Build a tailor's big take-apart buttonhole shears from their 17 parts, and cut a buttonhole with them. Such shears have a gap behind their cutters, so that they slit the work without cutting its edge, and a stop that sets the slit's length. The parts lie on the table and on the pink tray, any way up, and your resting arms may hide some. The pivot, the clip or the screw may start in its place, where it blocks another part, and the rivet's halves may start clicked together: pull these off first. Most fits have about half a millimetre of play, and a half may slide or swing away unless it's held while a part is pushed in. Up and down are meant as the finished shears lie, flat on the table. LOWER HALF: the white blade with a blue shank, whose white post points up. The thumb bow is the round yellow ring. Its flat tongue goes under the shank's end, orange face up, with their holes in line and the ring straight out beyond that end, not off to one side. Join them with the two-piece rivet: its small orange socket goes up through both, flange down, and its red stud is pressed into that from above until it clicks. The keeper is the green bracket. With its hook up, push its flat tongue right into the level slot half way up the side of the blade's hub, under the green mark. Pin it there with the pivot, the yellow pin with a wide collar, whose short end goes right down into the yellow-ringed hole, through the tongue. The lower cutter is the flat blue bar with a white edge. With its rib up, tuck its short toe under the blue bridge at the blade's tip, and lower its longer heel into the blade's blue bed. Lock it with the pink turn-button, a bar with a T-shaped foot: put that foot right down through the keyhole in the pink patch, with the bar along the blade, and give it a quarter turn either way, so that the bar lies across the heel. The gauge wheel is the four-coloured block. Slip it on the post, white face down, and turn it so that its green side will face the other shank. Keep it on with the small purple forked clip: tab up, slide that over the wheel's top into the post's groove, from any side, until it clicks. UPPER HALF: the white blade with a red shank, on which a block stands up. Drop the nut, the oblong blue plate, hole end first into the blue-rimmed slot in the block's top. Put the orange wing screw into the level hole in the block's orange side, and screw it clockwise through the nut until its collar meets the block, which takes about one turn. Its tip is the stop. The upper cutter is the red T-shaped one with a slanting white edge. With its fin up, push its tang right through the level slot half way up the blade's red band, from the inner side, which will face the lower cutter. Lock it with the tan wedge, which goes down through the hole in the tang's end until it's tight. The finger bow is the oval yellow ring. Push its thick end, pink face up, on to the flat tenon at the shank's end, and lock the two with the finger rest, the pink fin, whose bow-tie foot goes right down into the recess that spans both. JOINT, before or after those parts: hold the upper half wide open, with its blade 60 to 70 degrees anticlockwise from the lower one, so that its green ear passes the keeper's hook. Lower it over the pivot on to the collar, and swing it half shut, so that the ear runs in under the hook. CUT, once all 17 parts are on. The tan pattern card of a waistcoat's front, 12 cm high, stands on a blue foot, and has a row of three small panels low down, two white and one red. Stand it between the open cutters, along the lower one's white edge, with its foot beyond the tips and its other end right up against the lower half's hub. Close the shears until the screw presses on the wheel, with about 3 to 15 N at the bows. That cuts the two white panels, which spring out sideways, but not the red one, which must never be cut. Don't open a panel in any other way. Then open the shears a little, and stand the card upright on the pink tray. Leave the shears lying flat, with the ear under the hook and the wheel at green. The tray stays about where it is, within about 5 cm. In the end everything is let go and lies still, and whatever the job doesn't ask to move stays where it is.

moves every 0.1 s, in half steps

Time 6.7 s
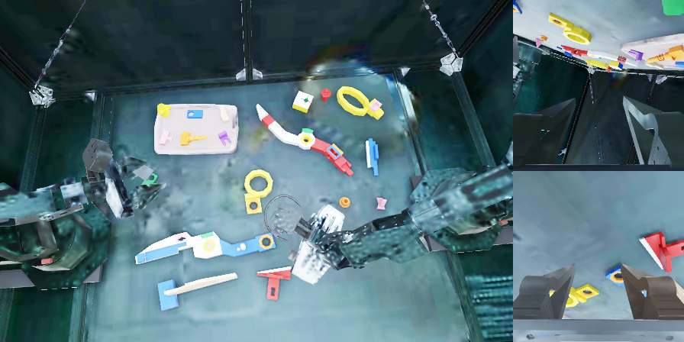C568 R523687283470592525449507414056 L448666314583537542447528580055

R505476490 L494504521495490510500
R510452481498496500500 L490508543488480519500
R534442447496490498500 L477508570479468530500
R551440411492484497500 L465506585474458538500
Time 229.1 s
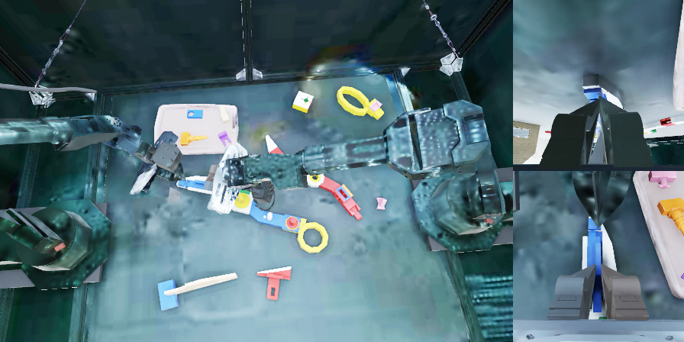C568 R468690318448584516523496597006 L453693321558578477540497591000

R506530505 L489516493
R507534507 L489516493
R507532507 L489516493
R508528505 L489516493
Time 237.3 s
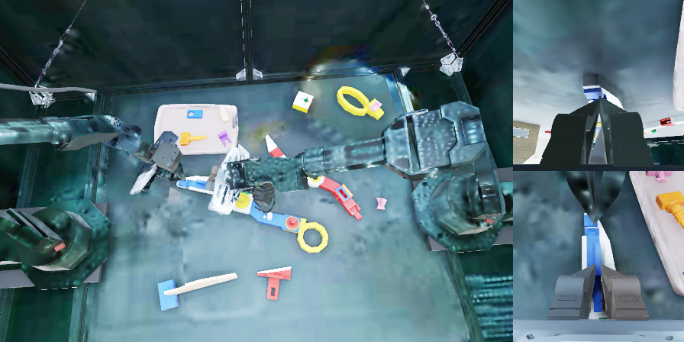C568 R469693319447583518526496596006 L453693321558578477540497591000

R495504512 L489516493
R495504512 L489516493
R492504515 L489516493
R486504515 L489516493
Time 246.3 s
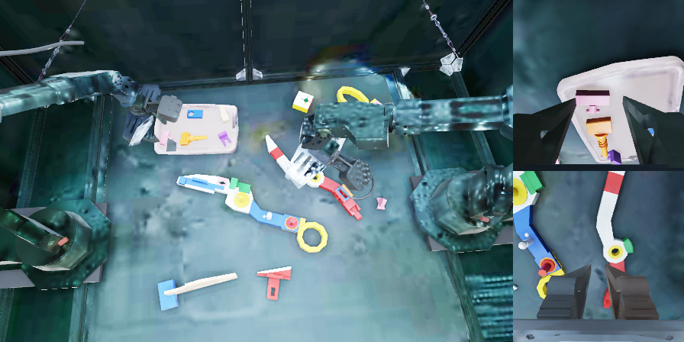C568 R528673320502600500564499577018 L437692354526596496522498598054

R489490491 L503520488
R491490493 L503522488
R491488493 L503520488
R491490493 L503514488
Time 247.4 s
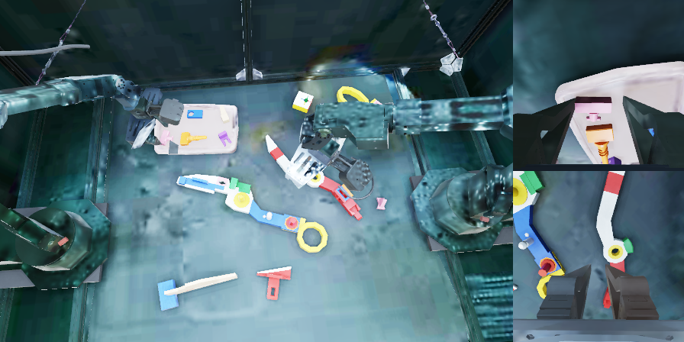C568 R528673320502600500564499577018 L437695354526596495521499598054

R491490493 L501504490
R491490491 L501502494
R491490491
R491490493
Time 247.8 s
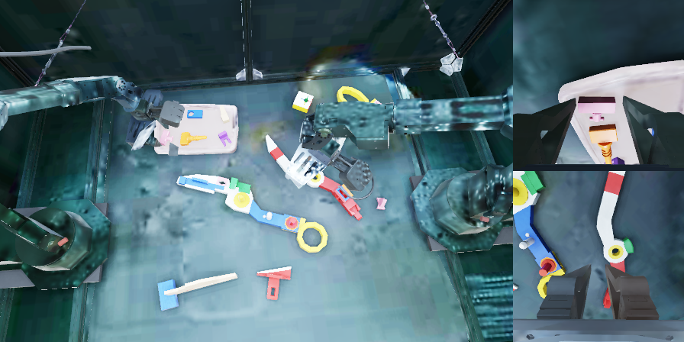C568 R528673320501600500564499577018 L437695353526596495522499597054

R490492495
R492492495
R492494495
R492494495
R494496495
R492494495
R492494495
R492494495
R494496495
R492494495
R494496497
R494496497
R496498498
R496498498
R496496498
R496498498
R496498498
R496498498
R496498498
R496498498
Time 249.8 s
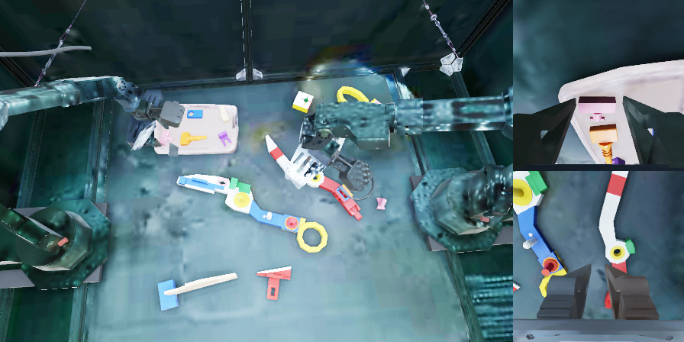C568 R527672320500600500563500577018 L437696353526596495523499597054

R496496498 L500500500500500500472
L500500500500500500472
L500500500500500500484
L498502500500500500489
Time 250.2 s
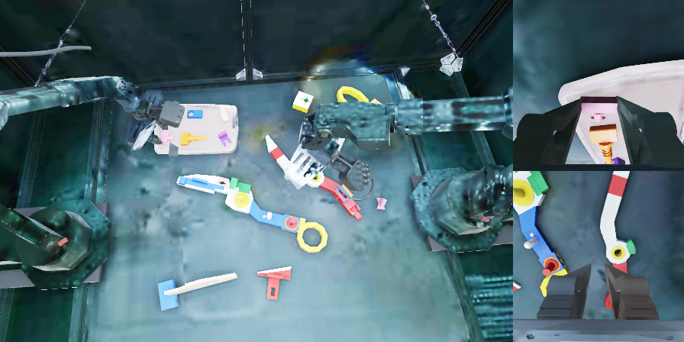C568 R527672320500600500563500577018 L437696353526596495523499597039

L500500500500500500489
L500500500500500500489
R509492487506490503511 L502476498
R521484470512480505511 L506452499
R528474443521464510507 L531434471489506491490
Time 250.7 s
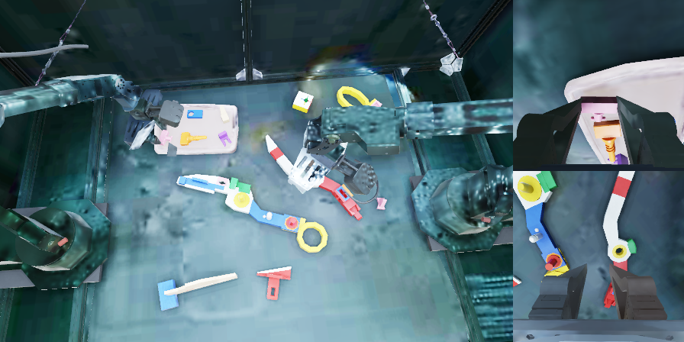C568 R528669317496600505557499582028 L437692351526596492523502597039

R530470425527452513500 L556424447480512484490
R517462409533442515500 L576432423470516479490
R506460402534438518500 L587438412468520477490
R484458398534436520500 L592444405466522474490
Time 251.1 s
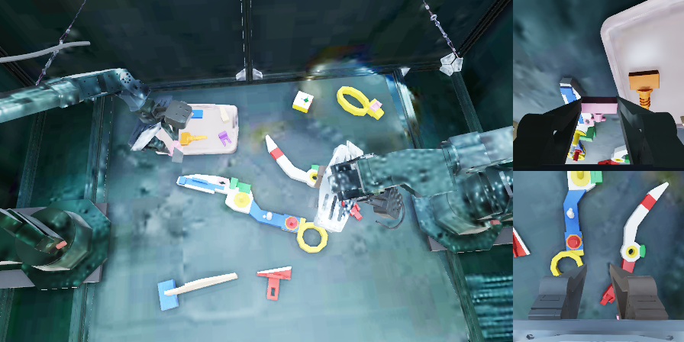C568 R528660300480596518526487596029 L449683337534590471533517593039

R466458396534436524500 L592446405466522474490
R446460400532438523500 L592450403464522474490
R430458402530438525500 L590454403462522474490
R414474417528446523500 L591458401462522476490
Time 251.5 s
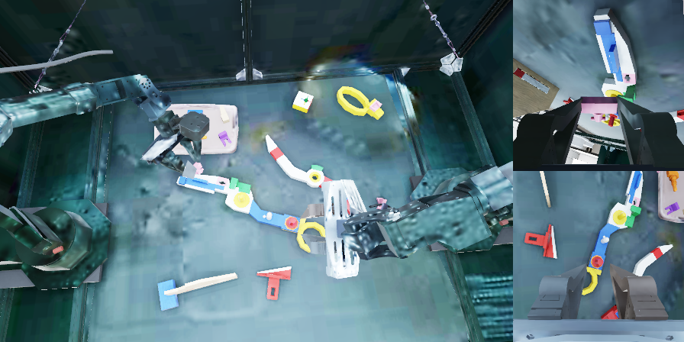C568 R519652282458588523492471596029 L464675319540575448549531582039

R405486426526450523500 L591460401462522476490
R416506453518466516500 L591460399460522476490
R432518475513478509500 L591460399460522476490
R458520494508490503500 L589460399460522476490
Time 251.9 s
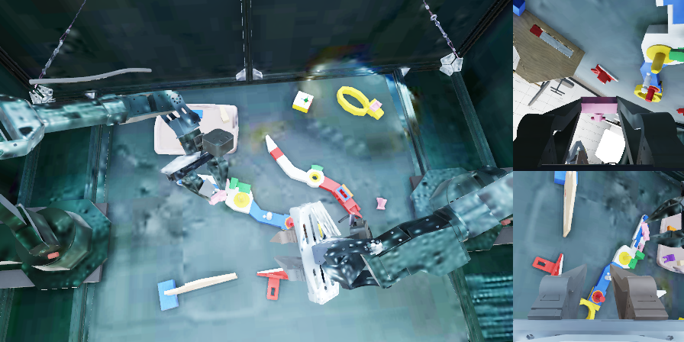C568 R507651273446581521477462590029 L477670303541557429562540568039

R478514502504494500500 L589460397460524474490
R489510507 L585464398462522476490
R493508507 L581468400464520478490
R495508508 L563476418474514483490
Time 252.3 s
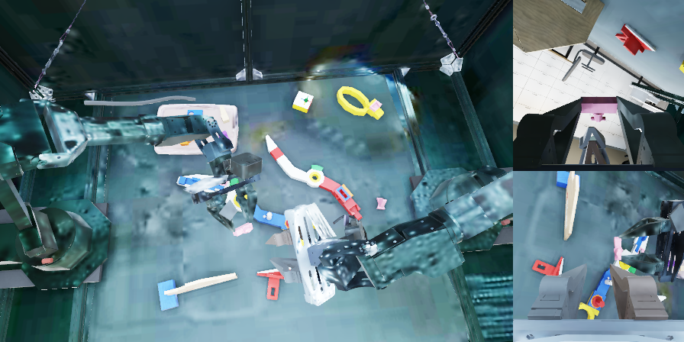C568 R505652272445581520475462589029 L493666283535532412576546546039

R495510508 L545484436483508486490
R495510508 L526488466493504491490
R495510508 L515490489497500494490
R495510508 L508490501
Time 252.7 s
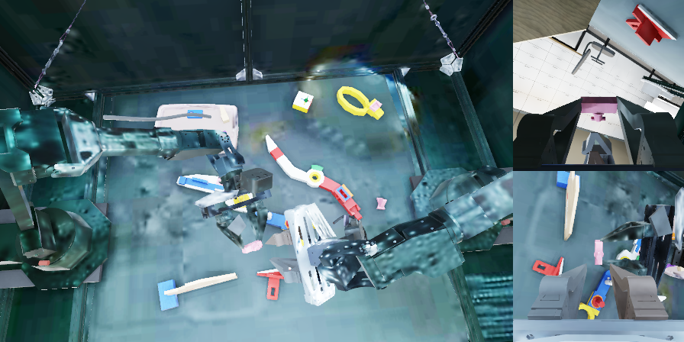C568 R505652272445581520475462589029 L496665277533526409579546542039

R495510508 L506490505
R495510508 L506492505
R497508506 L504490504
R498506504 L506490505
R498508504 L506490505
R498506504 L506490505
R498508504 L504490504
R498506504 L506490505
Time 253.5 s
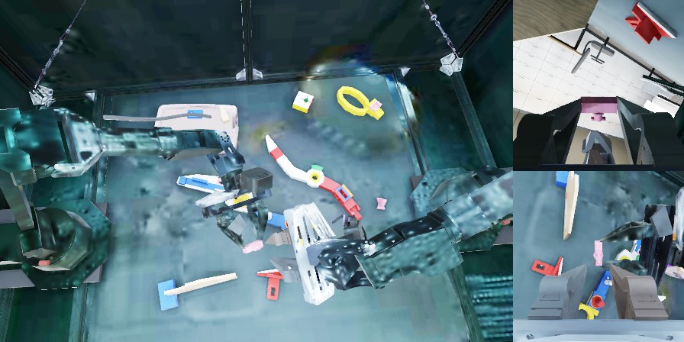C568 R505652273445581520475461589029 L497665277534526409579545542039

R498506504 L504492504
R498504504 L504492504
R500502504 L504494504
R500502504 L504492502
R500502502 L504492502
L502494502
L502494502
L502494502
L502494502
L502494502
L500496502
L500496502
L502496502
L502496502
L500496502
L500496502
R494516501 L502496502
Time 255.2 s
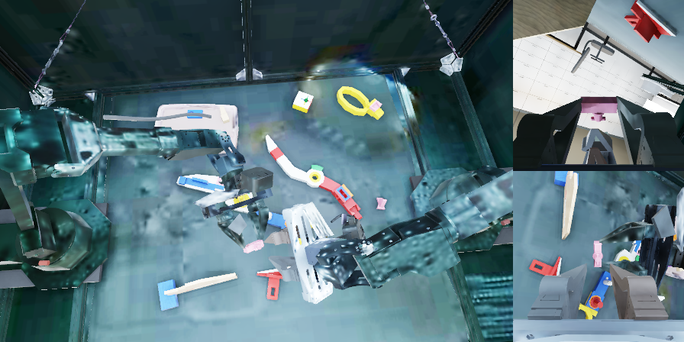C568 R504653273445581520475461588029 L497665277534525409579545542039

R488530503 L500496502
R487534505 L502496502
R489530507 L500496502
R489526505 L500494502
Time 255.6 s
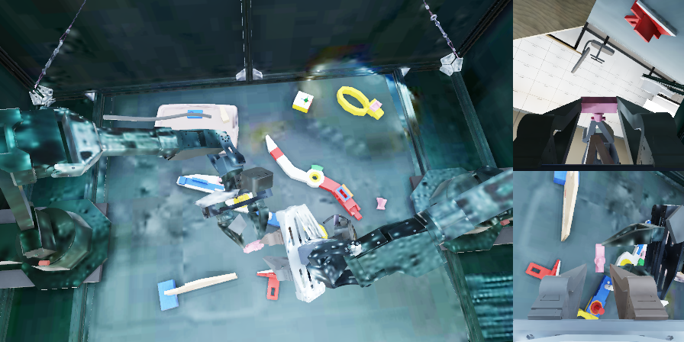C568 R502658274445581520475460588029 L497665277534525409579545542039

R489524505 L502496502
R493516505 L500494502
R493514505 L500496502
R492514503 L500496502
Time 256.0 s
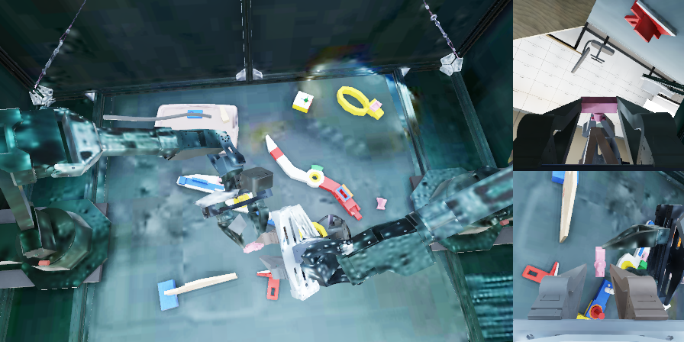C568 R500660275445581520474460588029 L497665277534525409579545542039

R492516503 L502496502
R491514505 L502496502
R494508503 L500496502
R496502502 L500494502
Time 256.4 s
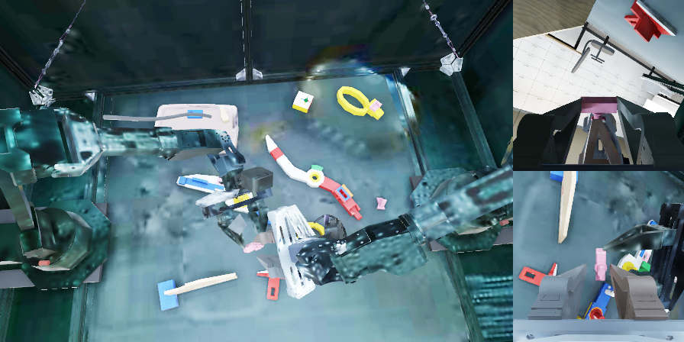C568 R499663275445581521474460588029 L497665277534525409579545542039

L500496502
L500496502
L500496502
L502496502
L502496502
L502496502
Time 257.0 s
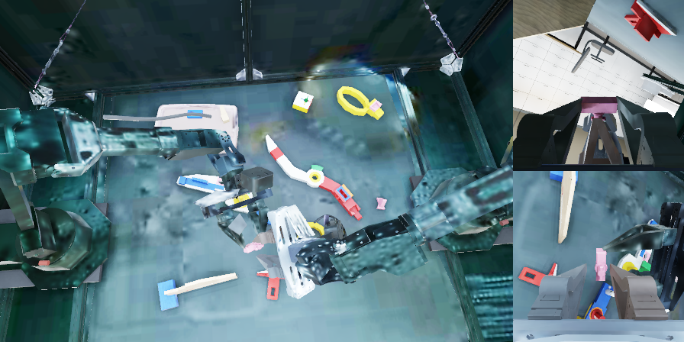C568 R499663275445581521475461588029 L497665277534525409579545542039

L500498502
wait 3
L500498502
hold
hold
R500498500500498500472
R500500502500498500472
R500500496498498500485
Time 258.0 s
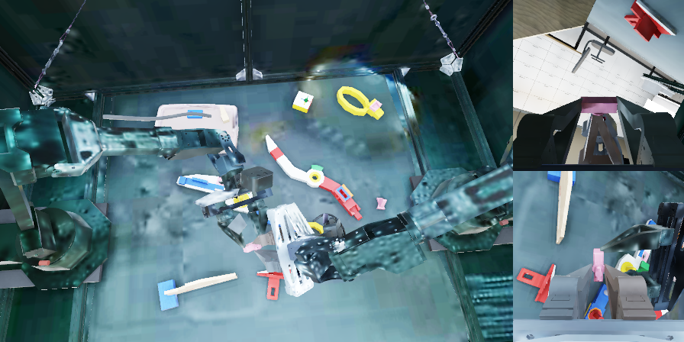C568 R499663276445581521475461588015 L497665277534525409579544542039

R502500496500498500487
R502500496500498500487
R502500496500498500487
R502502496
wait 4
R502502496
hold
R502502496
R502502496
hold
hold
R500500496500500500514
R500502496500500500507
R504498496
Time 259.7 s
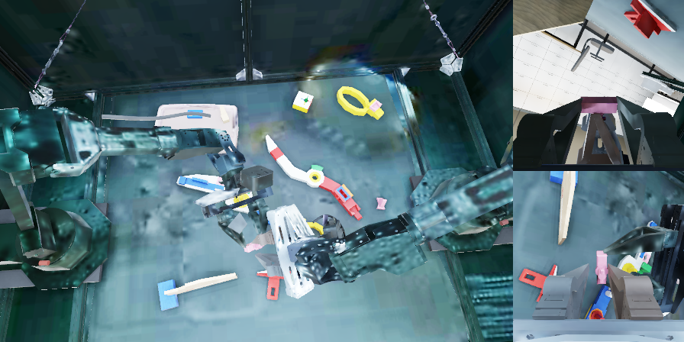C568 R498663275445581520475461588023 L497664277535524409579544542039

R508494501
R506494501 L498504502
R506494499 L498504500
R504496498500500500479 L498504502
R504496498500500500479 L498504502
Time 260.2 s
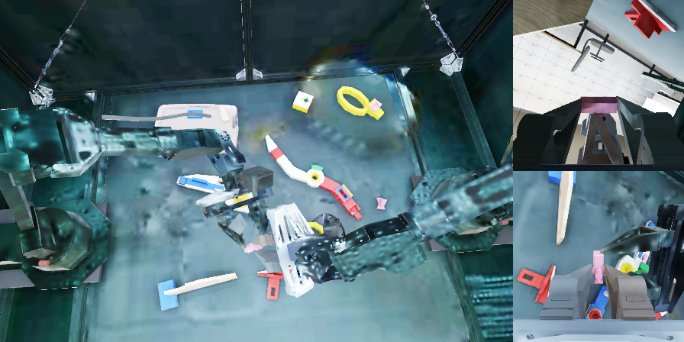C568 R498662276445581521475460588015 L497664277535525409579544542039

R506498497498500500487 L498504502
R506498497498500500487 L498504502
R506496497500500500487 L498504502
R506498497 L498504502
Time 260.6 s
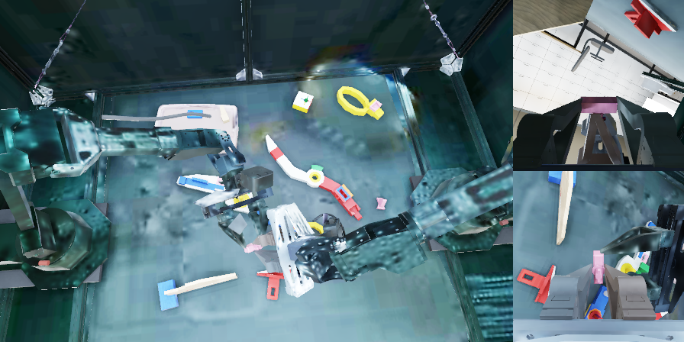C568 R498662276444581521475460588015 L497664277535525409579544542039

R506498497 L498504502
R506498497 L498504502
R506498497 L498502502
R507498495
R506498497
R506498497
R506498497
R506498497
R504498496
R504500496
R505500494 L498504500
R505498494
R503498494498500500514
R505500494498500498509 L498504500
R505500494498500498507 L498502502
R497500506
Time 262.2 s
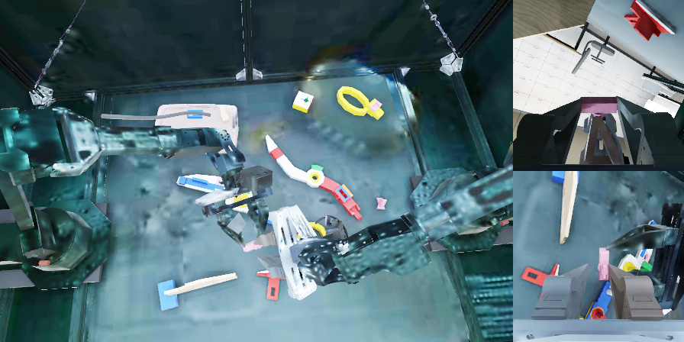C568 R499662275445581520475461589024 L497664277534526409580544542039

R499496506
R502492504
R502492502
R500494502
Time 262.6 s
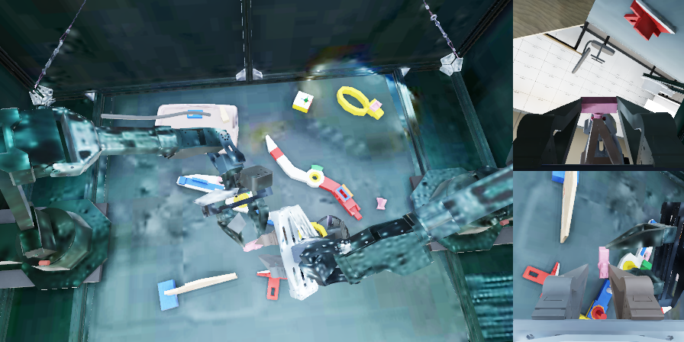C568 R500661275445581520475461589024 L497664277534525409580544542039

R498498504
R495500506
R496500504
R495500506
R495500506
R495500506
R495500506
R495500506
R498500504
R498500504
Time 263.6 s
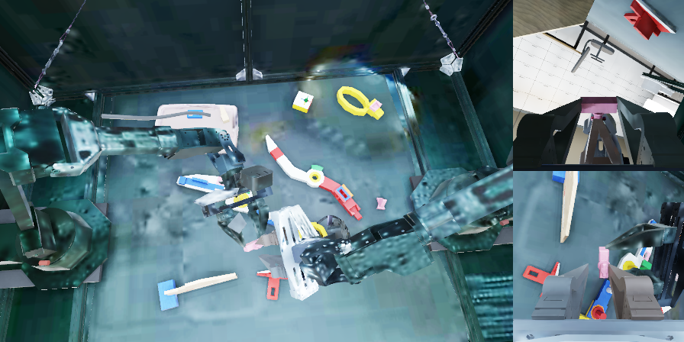C568 R500661274445581520475461589024 L497664277534525409579544542039

R498500504
R498500504
R498500504
R498500504500500500477
R498500504500500500477
R498502500500500500489
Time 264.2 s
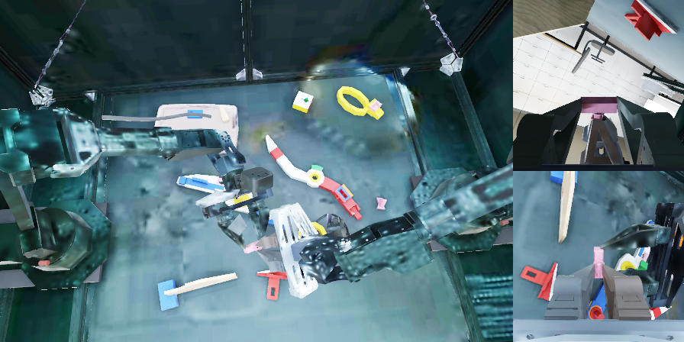C568 R500661275445581520475461588009 L497664276534525409579544542039

R500502498500500500492
R500502498500500500492
R500504498500500500492
R500504498
L500500504
L502502504
L500502504
R500504498 L502500504
hold
L502500504
R502504498
R502504498
hold
L500502500
L500504498
L500502498500500500516
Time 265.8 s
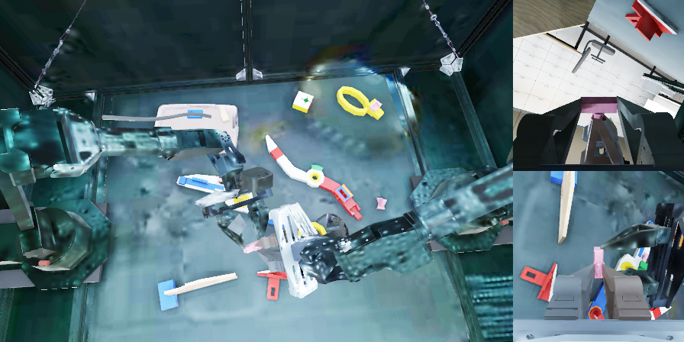C568 R500661275444581520475461588009 L497664277534525409579544542041

L500502498500500500516
L500504498500502500512
R497500508 L499502492
R497500508 L499504488
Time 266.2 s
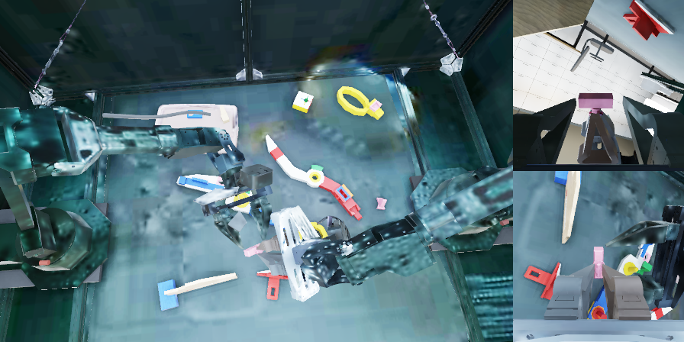C568 R500661274444581519474461588009 L497664278535525409579545542054

R497500508 L499500490
R497500508 L499502488
R497500508 L499500490
R497500508 L501502490
R497500508 L492494515
R497500506 L484486539
R497500506 L486480559490496517500
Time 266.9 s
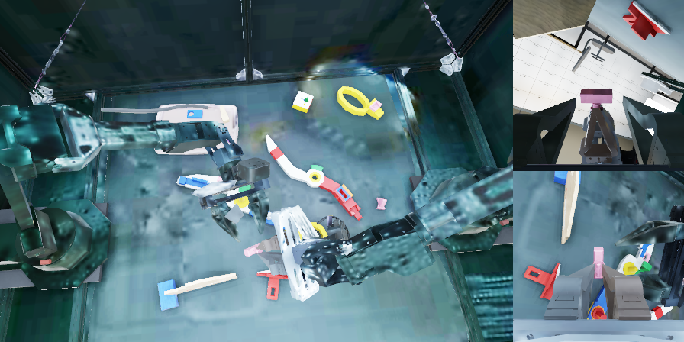C568 R500661274444581519474461588009 L495663283534524409578547542054

R498500504 L493480566478492536500
R500486504506504497492 L511484551461490566500
R502472504513506495492 L526486537447488587500
R508472505533516491492 L538486526442490597500
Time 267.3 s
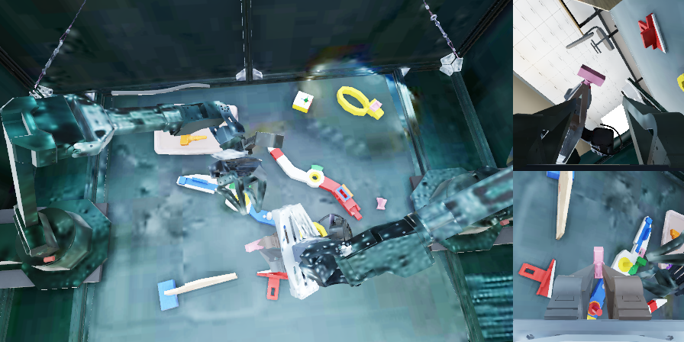C568 R501659276448581526476457587009 L498660293535515407543585530054

R516480500551520489492 L540486520440494596500
R524488496563524496492 L543486516444498593500
R526490499570522505492 L543486510445502589500
R526492501571518517492 L537488494459506568500
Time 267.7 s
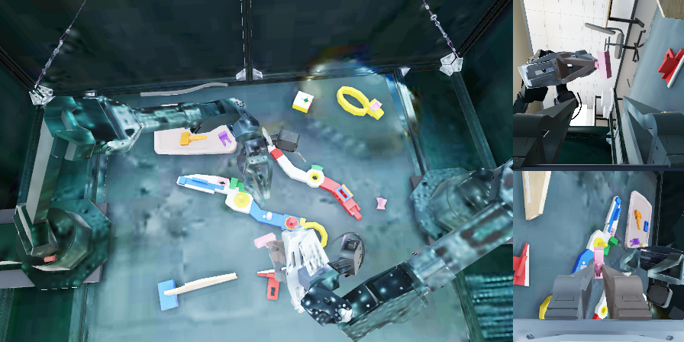C568 R505659276455569557485432571009 L504659298533503406488599500054

R526490503570514527492 L532488479469508549500
R526494505569506535492 L521490476485506525500
R526496505566498541492 L513494473495506508500
R521496506560490544492 L506494479500506500476
